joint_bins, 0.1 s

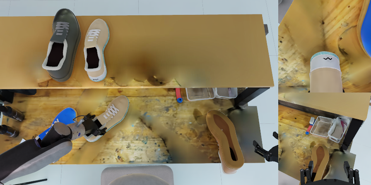R joints -68 43 108 -123 53 59 67, 249 -433 274, 75 30 -58, 37 -93 0, 69. L joints -127 72 127 -131 72 -49 -14, 346 157 98, 33 -37 -87, 73 68 -1, 65. Camera 151 -7 1118, 31 -1 -95, -1 -100 0

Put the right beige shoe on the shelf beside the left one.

128 128 128 128 128 128 128 255 128 128 128 128 128 128 128 88
